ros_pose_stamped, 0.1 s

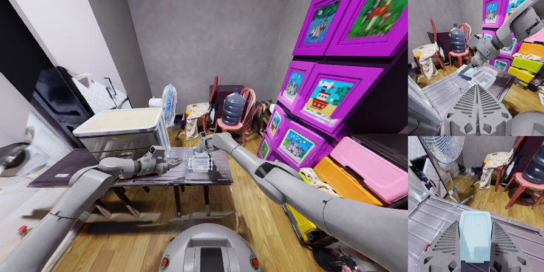R 723 64 41, 64 24 -73, 34 -94 -1, 92. L 513 169 140, 61 -60 -53, -70 -71 0, 0. Base. Camera 46 27 658, 81 0 -58, 0 -100 0
right_pose: {position: {x: 0.7233, y: 0.0635, z: 0.0414}, orientation: {x: -0.916, y: -0.159, z: -0.362, w: 0.071}}
right_gripper: {position: 0.0918}
left_pose: {position: {x: 0.5126, y: 0.1694, z: 0.1402}, orientation: {x: 0.808, y: -0.333, z: 0.451, w: 0.183}}
left_gripper: {position: 0.0000}
base: {forward: 0.0000, left: 0.0000, turn_left: 0.000}

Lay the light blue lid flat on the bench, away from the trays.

right_pose: {position: {x: 0.7248, y: 0.0636, z: 0.0372}, orientation: {x: -0.916, y: -0.159, z: -0.362, w: 0.070}}
right_gripper: {position: 0.0784}
left_pose: {position: {x: 0.5126, y: 0.1696, z: 0.1401}, orientation: {x: 0.808, y: -0.333, z: 0.451, w: 0.183}}
